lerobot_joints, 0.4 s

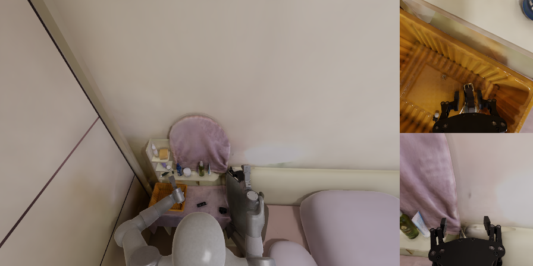R joints 10 7 3 -118 8 52 9, 566 -217 330, 96 16 -24, 16 -99 -1, 71. L joints -46 35 71 -85 -116 8 73, 496 230 29, 39 22 -89, 49 -87 0, 35. Camera -48 -10 1288, 70 5 -71, 4 -100 -3
{"right_j1.pos": 10.1, "right_j2.pos": 7.4, "right_j3.pos": 3.3, "right_j4.pos": -117.8, "right_j5.pos": 7.6, "right_j6.pos": 51.9, "right_j7.pos": 9.4, "right_grip.pos": 100, "left_j1.pos": -46.1, "left_j2.pos": 35.3, "left_j3.pos": 71.0, "left_j4.pos": -84.5, "left_j5.pos": -116.3, "left_j6.pos": 7.6, "left_j7.pos": 72.7, "left_grip.pos": 50}

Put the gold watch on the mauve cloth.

{"right_j1.pos": 10.1, "right_j2.pos": 7.4, "right_j3.pos": 3.3, "right_j4.pos": -117.8, "right_j5.pos": 7.6, "right_j6.pos": 51.9, "right_j7.pos": 9.4, "right_grip.pos": 100, "left_j1.pos": -47.3, "left_j2.pos": 34.9, "left_j3.pos": 73.2, "left_j4.pos": -83.0, "left_j5.pos": -116.8, "left_j6.pos": 6.9, "left_j7.pos": 71.5, "left_grip.pos": 50}
